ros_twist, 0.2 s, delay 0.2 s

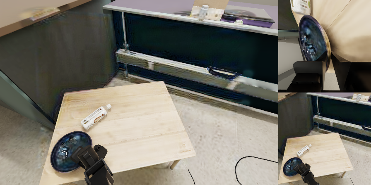R 283 279 35, 39 59 -71, -39 -60 -70, 10. Camera 122 29 738, 65 -5 -76, -5 -100 2

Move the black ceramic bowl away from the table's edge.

twist: {linear: {x: -0.002, y: -0.003, z: 0.071}, angular: {x: -0.01, y: 0.01, z: 0.00}}
gripper: {position: 0.000}
